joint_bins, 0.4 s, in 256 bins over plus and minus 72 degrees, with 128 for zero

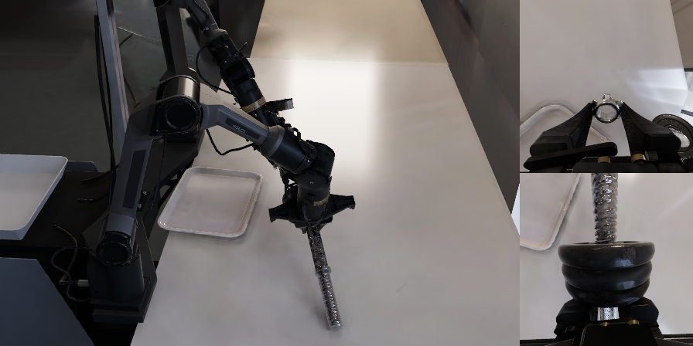R joints 10 109 -70 35 57 -115, 342 -140 82, 0 44 -90, 97 21 10, 22. L joints -43 87 -40 24 19 -111, 270 97 91, 47 -20 -86, 62 -62 48, 46. Camera 327 -1155 841, -7 84 -53, 100 8 0

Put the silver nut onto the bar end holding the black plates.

128 128 128 128 128 128 0 134 122 141 135 99 142 76
